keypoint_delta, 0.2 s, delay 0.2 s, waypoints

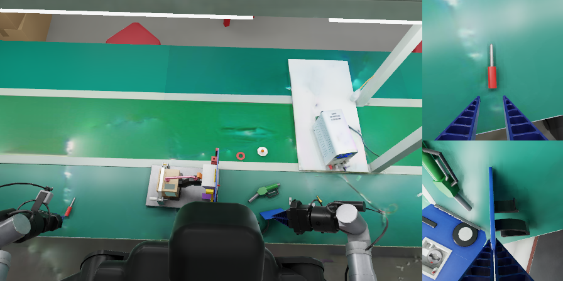R 261 1158 202, -70 69 21, 19 45 -87, 4. L -568 1166 205, 9 92 39, 97 0 -23, 32. Camera 1227, 1 91 41, 100 -1 0

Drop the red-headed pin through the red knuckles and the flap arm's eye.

R500500499501503497500499505 L500513503497499501506500498
